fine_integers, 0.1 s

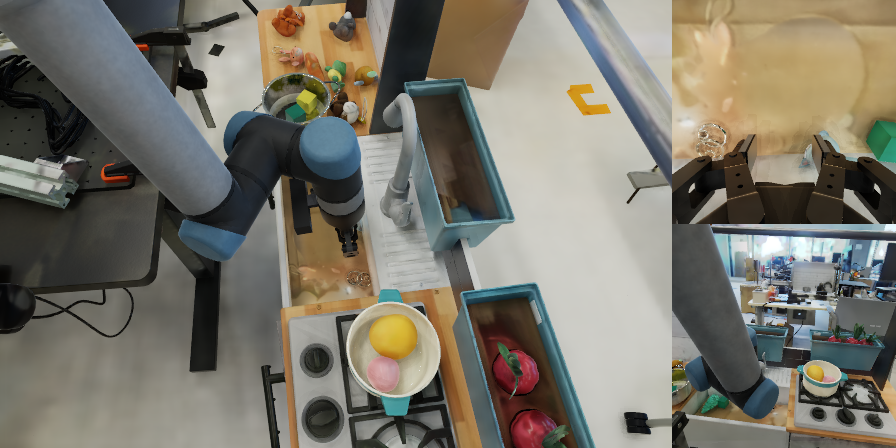R 629 -138 -62, 12 2 -99, -8 100 1, 50. Camera 580 -488 669, 3 46 -89, 100 -5 1
62947,-13770,-6250,-1277,30160,175,4979

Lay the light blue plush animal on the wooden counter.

62969,-13234,-4773,-1269,30106,158,4983
